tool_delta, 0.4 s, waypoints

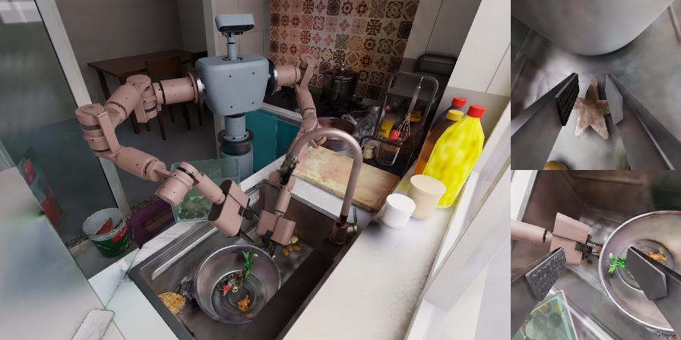R -10 662 618, 52 84 15, -24 32 -92, 76. L 34 878 654, -32 74 -59, -81 12 58, 32. Camera 706, 0 56 83, 100 0 0

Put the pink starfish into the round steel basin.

R500500500500500500501 L497500508500500499498
